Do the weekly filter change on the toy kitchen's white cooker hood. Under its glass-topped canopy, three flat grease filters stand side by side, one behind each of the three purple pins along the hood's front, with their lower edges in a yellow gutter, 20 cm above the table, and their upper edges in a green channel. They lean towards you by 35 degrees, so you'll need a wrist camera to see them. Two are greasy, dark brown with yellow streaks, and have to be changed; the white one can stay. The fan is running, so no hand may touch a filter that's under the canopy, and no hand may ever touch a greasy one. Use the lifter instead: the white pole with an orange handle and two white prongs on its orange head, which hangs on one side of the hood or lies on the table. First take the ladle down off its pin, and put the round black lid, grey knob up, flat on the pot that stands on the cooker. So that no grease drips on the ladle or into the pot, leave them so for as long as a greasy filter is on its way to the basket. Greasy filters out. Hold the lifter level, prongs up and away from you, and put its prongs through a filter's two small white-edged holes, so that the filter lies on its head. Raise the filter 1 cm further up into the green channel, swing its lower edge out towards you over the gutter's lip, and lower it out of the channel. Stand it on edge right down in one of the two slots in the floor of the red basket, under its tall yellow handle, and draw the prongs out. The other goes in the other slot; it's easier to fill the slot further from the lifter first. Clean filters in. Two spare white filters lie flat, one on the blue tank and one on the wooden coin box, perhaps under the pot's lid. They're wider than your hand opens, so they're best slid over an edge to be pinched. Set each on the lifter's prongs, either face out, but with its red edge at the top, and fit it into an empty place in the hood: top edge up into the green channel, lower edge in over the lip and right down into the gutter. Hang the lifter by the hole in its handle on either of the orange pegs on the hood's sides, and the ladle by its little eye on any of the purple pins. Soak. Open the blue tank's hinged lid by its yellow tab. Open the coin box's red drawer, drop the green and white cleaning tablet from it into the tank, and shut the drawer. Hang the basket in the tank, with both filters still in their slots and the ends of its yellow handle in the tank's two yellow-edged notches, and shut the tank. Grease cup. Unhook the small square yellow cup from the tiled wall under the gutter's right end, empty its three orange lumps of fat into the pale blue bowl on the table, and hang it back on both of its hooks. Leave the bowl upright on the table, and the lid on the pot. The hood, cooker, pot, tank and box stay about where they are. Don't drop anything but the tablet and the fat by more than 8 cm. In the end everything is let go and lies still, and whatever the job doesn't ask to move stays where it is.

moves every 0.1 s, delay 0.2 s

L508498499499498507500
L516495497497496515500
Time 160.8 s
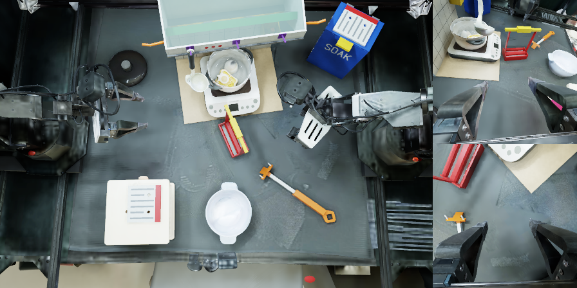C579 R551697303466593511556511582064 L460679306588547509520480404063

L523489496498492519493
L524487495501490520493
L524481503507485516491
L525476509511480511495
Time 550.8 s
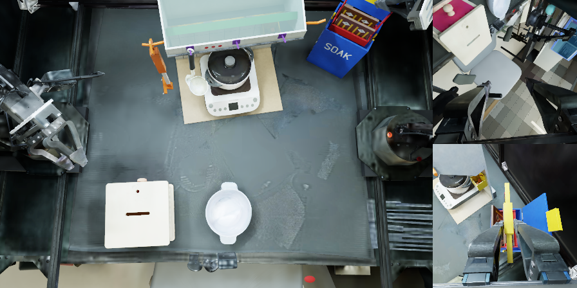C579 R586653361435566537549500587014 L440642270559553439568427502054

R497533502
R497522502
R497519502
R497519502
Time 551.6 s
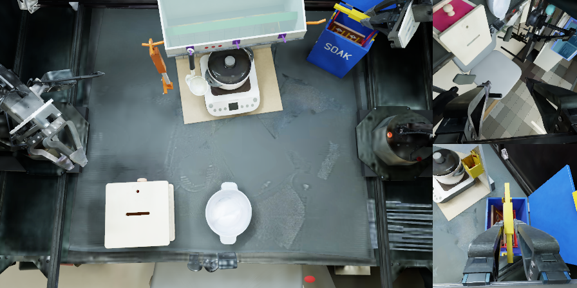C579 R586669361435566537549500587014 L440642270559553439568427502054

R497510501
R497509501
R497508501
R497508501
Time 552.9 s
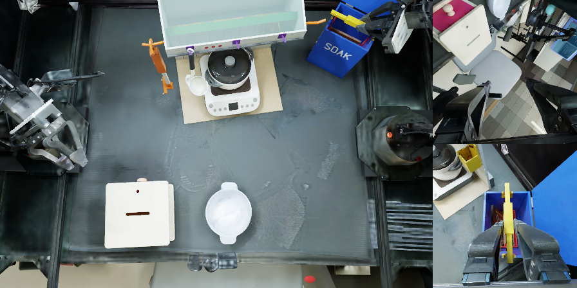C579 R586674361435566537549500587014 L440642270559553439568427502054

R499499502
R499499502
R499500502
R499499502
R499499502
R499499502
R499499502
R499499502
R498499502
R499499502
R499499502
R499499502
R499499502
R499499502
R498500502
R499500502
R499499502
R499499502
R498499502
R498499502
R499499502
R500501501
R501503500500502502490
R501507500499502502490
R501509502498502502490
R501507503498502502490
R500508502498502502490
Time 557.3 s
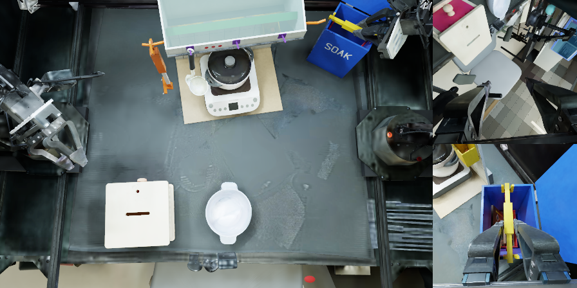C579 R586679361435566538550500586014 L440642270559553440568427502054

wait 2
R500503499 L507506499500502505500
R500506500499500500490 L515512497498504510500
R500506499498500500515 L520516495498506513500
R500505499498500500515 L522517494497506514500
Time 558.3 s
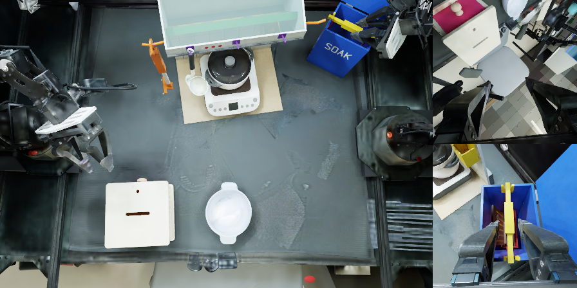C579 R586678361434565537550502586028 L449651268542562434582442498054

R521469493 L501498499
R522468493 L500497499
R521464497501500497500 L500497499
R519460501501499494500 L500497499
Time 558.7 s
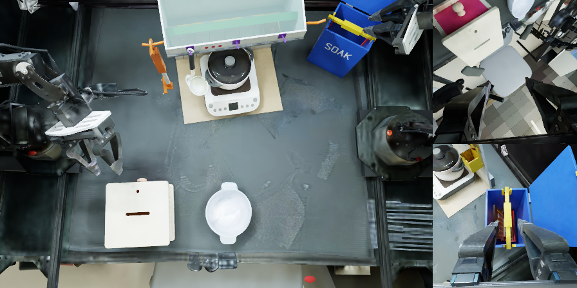C579 R591668358434565538550501587028 L451652268540563433583445498054

R515466503500499494500 L500497499
R514467508499500494505 L500497499
R516465513498501494505 L500497499
R516467514498501494500 L499498499
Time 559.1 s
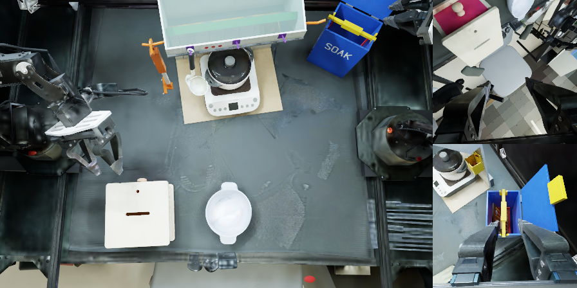C579 R596656358437569537549498587030 L451652268540563433583445498054

R515471520496501494500 L499498499
R514473527495501495500 L499497499
R510479524496500496500 L499497499
R505486524495500497505 L500497499
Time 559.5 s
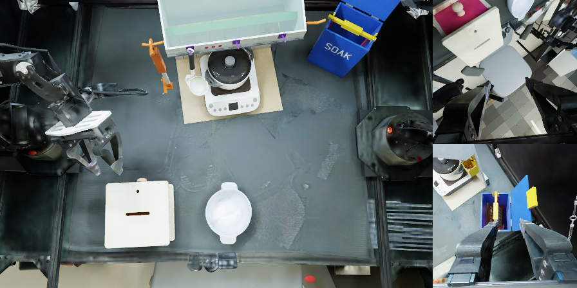C579 R601645365441574534550500587033 L451652268540563433583445498054

R503491524495500498505 L499498499
R502495523495500498500 L499497499
R502495517497500498500 L500497499
R499500511 L500497499
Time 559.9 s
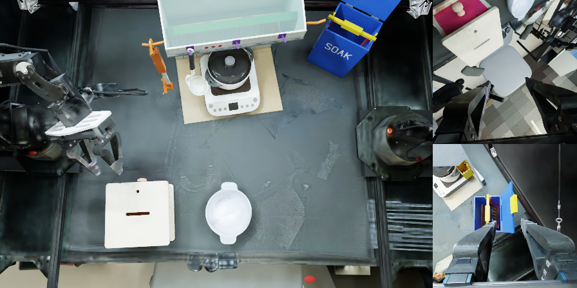C579 R602642372442577528550506587037 L451652268540563433583445498054

R497503506499500499500 L499498499
R496504505 L500497499
R497505504 L499497499
R498505503 L499497499
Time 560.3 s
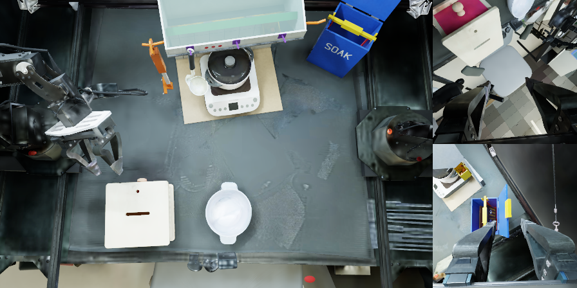C579 R601644375442577526549507587037 L451652268540563433583445498054

R498506502 L499498499
R499506501499501499500 L500498499
R500504501 L500498499
R501502500 L500497499
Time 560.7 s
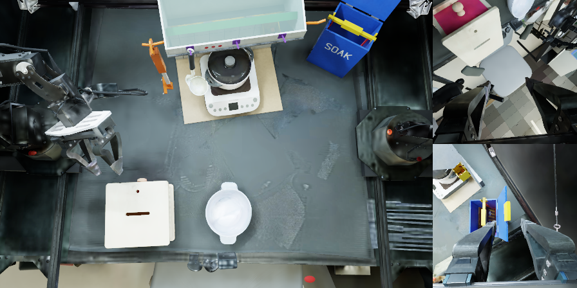C579 R600645376442577526549507587037 L451652268540563433583445498054

R502500499 L499497500
R502498499501501499500 L498498500
R503497499 L498498500
R503497499 L499498500
R502498499
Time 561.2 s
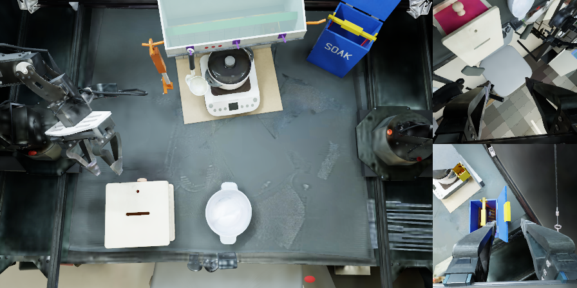C579 R600645376442577526549508587037 L451652267539563433584445498054

R503499499
R503498499
R502498499
R503498499
R503498499
R503498499
R502498499
R502498499
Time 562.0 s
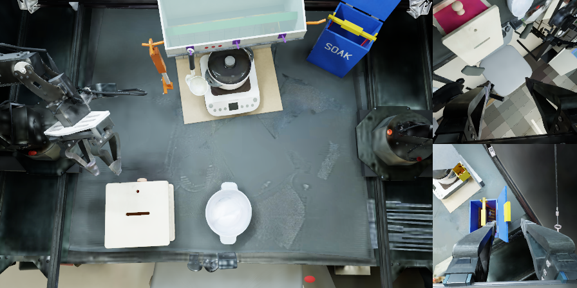C579 R600645376442577526549508587037 L450652267540562433583444497054

R502498499
R503498499
R503498499
R503498499
R503498499
R503498499
R503498499
R503498499
R502498499
R502499499
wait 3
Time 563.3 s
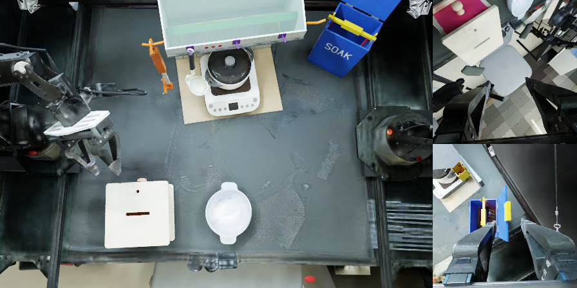C579 R600645376443578527549507587037 L450652267540562433583444497054

R495508503499500499500
R491517507
R487521508
R487520507
R487515504500500499491
R488512501501500498491
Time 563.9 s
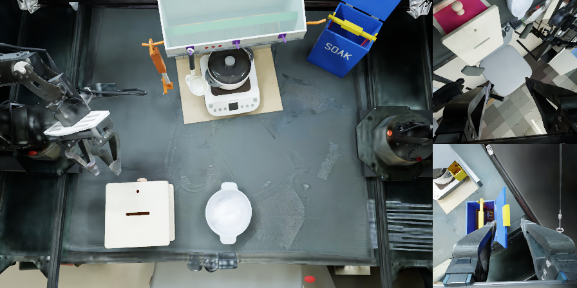C579 R597650378444578527550506586037 L450652267540562433583444497054

R488506496506500495488
R490503491510500492493
R489498486514499490500
R488497484515499488500
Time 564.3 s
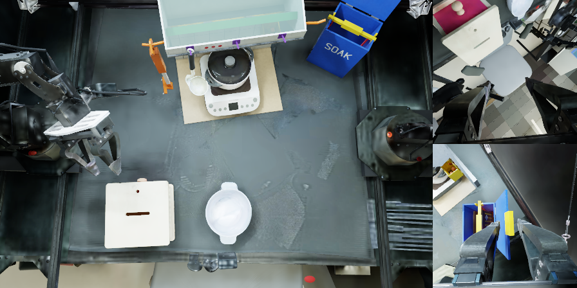C579 R594653377448579532551499586023 L450652267540562433583444497054

R488500482515500487500
R488501482516500487500
R490503483516500488500
R490503484517499488500
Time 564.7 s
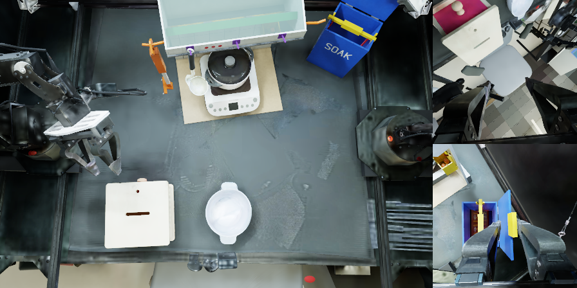C579 R590653371460579547550476583023 L450652267540562433583444497054

R490505485517499488500
R490506486518499487500
R490508487518498488500
R490507488518498487500
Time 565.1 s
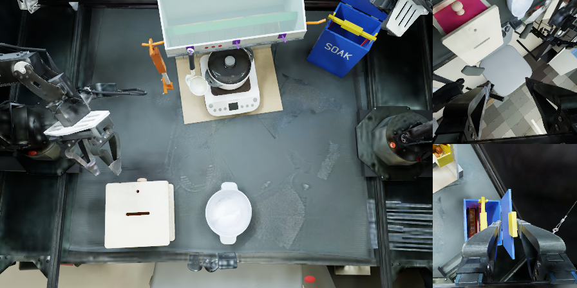C579 R587654365471573562547454575023 L450652267540562433583444497054

R492507490519498487500
R493507492519498486500
R494508494519498485500
R495509495519498485500
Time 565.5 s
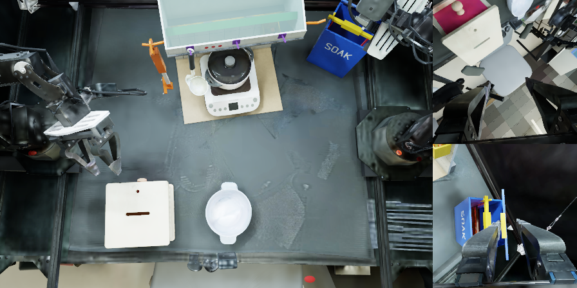C579 R584657360480562576541435564023 L450652267540562433583444497054

R494507495519498485500
R494506495520499486500
R494506494520499486500
R492505493520499487500
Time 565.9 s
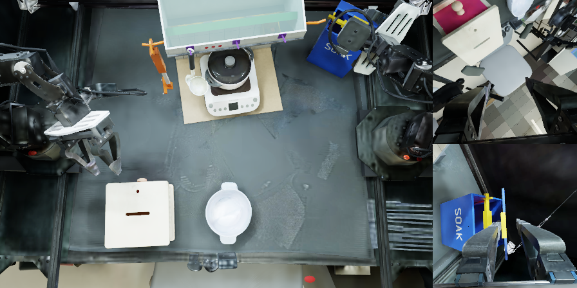C579 R583661357488548587530418549023 L450652267540562433583444497054

R493505493519499488500
R493506492518499489500
R492508492517499490500
R492509491516499490500
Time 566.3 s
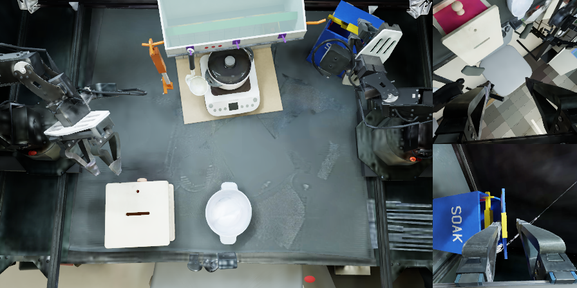C579 R581664355493531595519407531023 L450652267540562433583444497054

R493511492514499492500
R494512493512499493500
R495511496509499495500
R496508497507499496500
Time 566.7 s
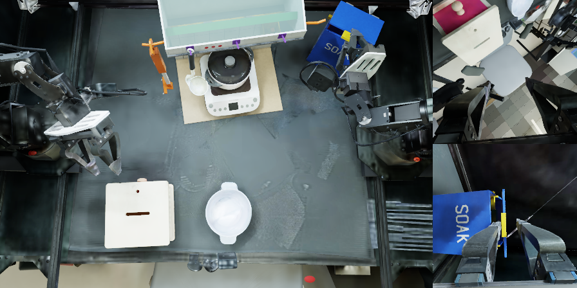C579 R579669352497517599511402517023 L450652267540562433583444497054

R497508498506499497500
R498508499505499497500
R498508499504499498500
R499507498503499499500
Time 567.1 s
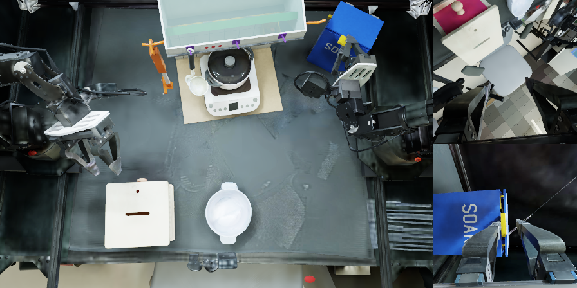C579 R579673351498512599507401512023 L450652267540562433583444497054

R497501488
R494495479502498501500
R492495473501497498500
R492495471501498496500
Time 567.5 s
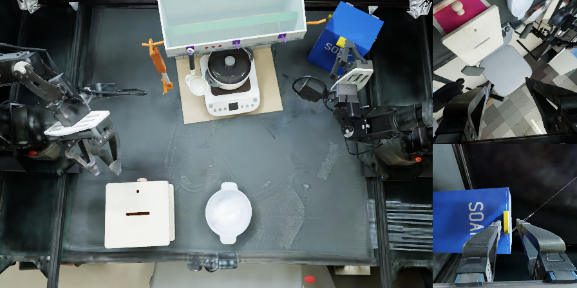C579 R579675348499511599507401511023 L450652267540562433583444497054

R486499480499497485509
R479502490497496476509
R472503496496495470512
R469503498496493469508
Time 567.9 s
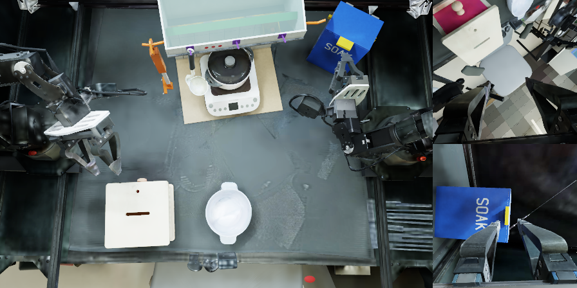C579 R576675341497513599493401513029 L450652267540562433583444497054

R469503499496492469511
R468503500496491469507
R468503500497490470510
R468503500497489470508
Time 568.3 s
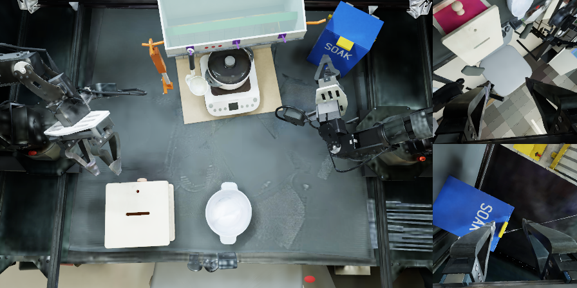C579 R566677340496523597447417517044 L450652267540562433583444497054

R468503500497489469511
R467502500498488470507
R468503501498487470509
R467504501498487470506
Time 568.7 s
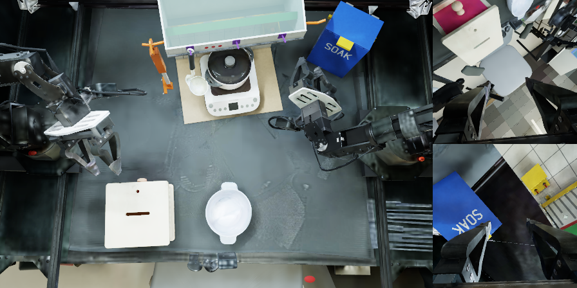C579 R555679339493530595417445511057 L450652267540562433583444497054

R468503501499486470500
R469503501499486471500
R471502507500487476500
R474501514501489481500
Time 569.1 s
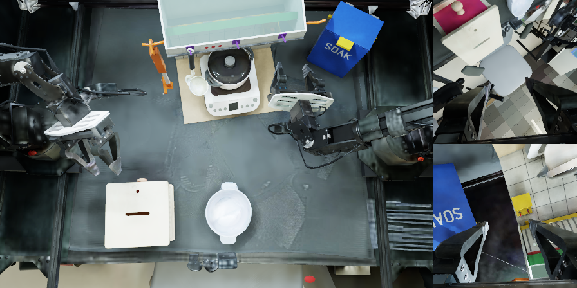C579 R545681339490537592402482496063 L450652267540562433583444497054

R481501525501493490500
R487500533501497496500
R491501534
R492500532
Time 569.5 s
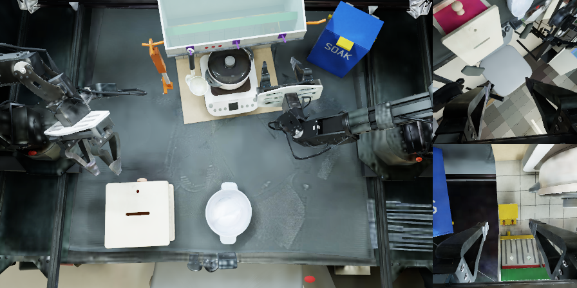C579 R539683346488540591401498487063 L450652267540562433583444497054

R493498519
R495496510
R497497501
R498500498
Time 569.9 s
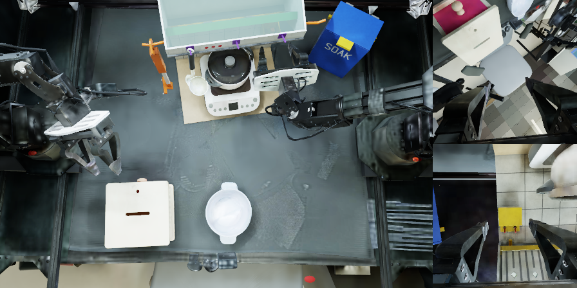C579 R539684354489540591401499488063 L450652267540562433583444497054

R498498499
R497498499
R498498499
R498498499
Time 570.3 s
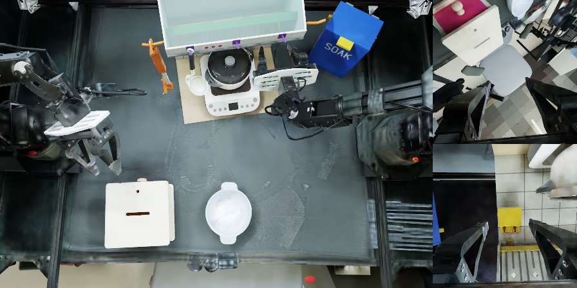C579 R538684354488540591401498488063 L450652267540562433583444497054

R498498499
R499498499
R498498499
R499498499
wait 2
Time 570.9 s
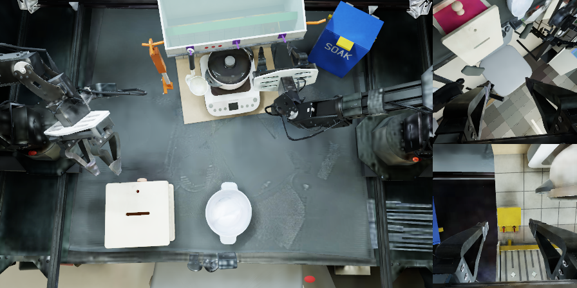C579 R538684354488539591401499488063 L450652267540562433583444497054

R496500506
R493502513501499501500
R493503518
R493501521
R494499520500499500500
R494497520
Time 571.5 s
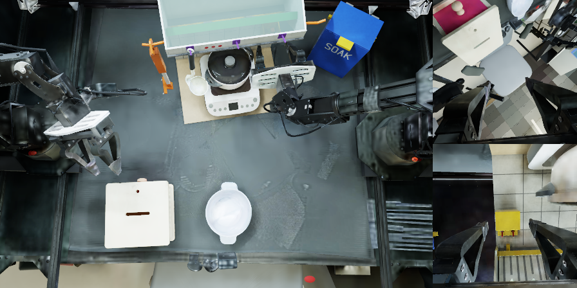C579 R537686358487539591401499486063 L450652267540562433583444497054

R495497519
R495496519
R496497513
R496496508
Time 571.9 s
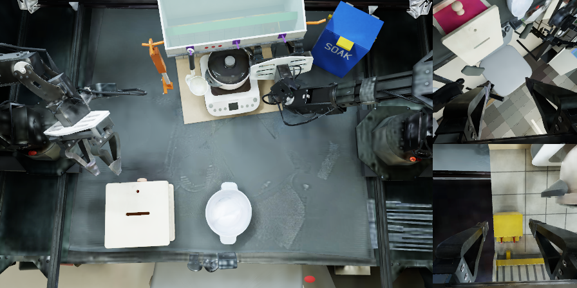C579 R536686363486540591401499486063 L450652267540562433583444497054

R497496504501500500460
R497496503501500501460
R497496503501500501460
R497496503501500500460
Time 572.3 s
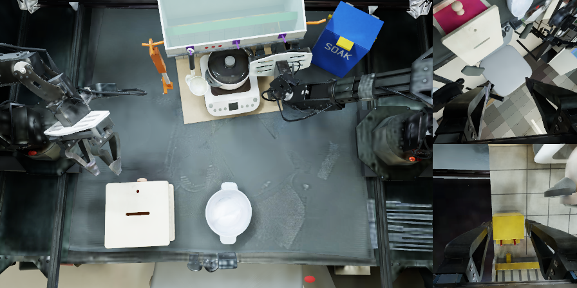C579 R536686364486540591401499486044 L450652267540562433583444497054

R498497503501500500460
R497496503501500501460
R498494500
R498490496
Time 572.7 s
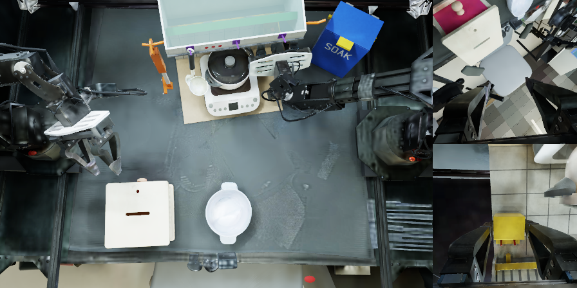C579 R536686364487540591401499486044 L450652267540562433583444497054

R500490493
R502491491501499500490
R502491490
R502492489
R503493484500500501490
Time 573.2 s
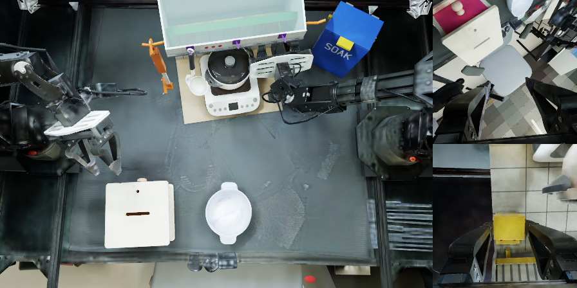C579 R536684362487539591401500486044 L450652267540562433583444497054

R504494480
R503495477
R504496477
R505494472
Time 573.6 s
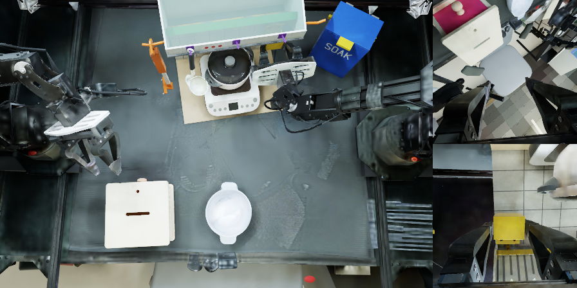C579 R537684355487540591401500485044 L450652267540562433583444497054

R506493467
R505491461
R506490458
R502491456501496501490
